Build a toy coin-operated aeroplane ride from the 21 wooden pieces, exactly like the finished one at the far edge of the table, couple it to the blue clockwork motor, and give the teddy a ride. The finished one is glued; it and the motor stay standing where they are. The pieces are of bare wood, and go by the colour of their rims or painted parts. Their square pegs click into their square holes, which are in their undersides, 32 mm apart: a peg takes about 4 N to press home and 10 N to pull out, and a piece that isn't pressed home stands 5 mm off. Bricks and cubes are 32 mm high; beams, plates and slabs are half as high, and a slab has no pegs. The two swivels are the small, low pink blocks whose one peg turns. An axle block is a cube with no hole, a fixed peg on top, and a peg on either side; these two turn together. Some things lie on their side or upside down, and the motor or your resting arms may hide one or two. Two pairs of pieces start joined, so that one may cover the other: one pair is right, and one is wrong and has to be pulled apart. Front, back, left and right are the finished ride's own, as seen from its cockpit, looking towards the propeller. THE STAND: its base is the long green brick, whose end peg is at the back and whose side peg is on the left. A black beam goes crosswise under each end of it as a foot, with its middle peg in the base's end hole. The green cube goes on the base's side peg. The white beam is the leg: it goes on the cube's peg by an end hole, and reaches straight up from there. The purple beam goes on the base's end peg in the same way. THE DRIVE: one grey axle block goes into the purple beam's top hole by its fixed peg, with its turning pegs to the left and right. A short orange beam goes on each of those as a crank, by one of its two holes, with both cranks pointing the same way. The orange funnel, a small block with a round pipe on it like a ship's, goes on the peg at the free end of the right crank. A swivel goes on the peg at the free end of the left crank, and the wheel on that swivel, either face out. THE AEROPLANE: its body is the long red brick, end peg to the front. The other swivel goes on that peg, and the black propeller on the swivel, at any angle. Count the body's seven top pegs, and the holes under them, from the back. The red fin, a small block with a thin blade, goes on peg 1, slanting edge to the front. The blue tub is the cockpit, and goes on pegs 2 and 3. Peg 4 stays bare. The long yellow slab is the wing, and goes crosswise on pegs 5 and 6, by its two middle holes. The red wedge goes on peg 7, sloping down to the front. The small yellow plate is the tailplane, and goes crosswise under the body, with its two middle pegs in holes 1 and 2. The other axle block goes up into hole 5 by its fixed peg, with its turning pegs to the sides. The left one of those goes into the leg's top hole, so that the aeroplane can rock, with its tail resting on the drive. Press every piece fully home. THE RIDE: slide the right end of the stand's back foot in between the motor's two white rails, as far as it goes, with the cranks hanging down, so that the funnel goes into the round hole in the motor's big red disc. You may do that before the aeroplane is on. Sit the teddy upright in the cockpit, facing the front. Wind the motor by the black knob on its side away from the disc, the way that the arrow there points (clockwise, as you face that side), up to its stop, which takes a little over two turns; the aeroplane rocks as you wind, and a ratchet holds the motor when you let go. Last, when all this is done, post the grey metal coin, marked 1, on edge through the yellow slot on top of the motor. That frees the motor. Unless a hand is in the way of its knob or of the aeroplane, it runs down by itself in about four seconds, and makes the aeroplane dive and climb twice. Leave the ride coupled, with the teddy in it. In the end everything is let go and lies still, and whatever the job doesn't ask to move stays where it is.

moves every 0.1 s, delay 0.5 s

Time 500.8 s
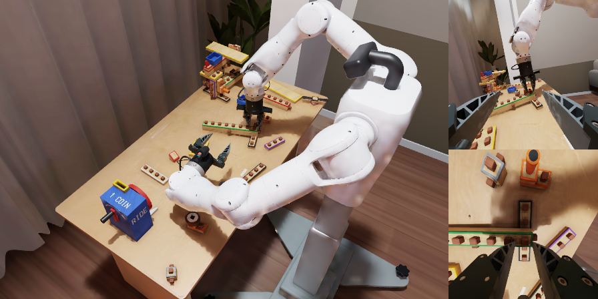C545 R530740529507600498596493474029e571611517 L493715486553493585584517449076e506676383

R495478470497508504520 L501467474
R495492451495511505512 L501472480
R495504442495514506500 L500477484
R498512435494515505500 L500487492
R498513435493514505500 L499495497e503502496
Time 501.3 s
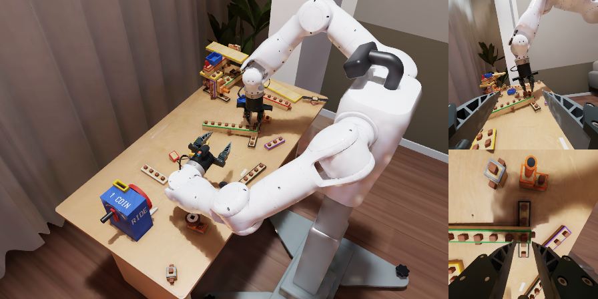C545 R529736528507600497596492473033e572609516 L494709482553492585585516449076e505673376

R499514436493514505500 Le502504499
R500514437494514505500
R501511447495511504500
R502510456495509503500
